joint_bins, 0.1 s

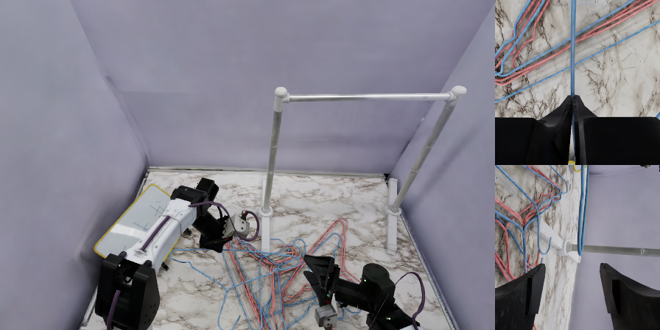R joints 18 58 16 22 -47 -94, 256 -110 153, 37 90 -24, 27 14 95, 63. L joints -16 105 92 -73 33 73, 316 149 141, -11 -53 -84, -99 4 10, 3. Camera -47 62 896, 69 1 -72, 3 -100 1

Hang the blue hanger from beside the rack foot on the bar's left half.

129 135 130 132 125 129 179 128 128 128 128 128 127 0
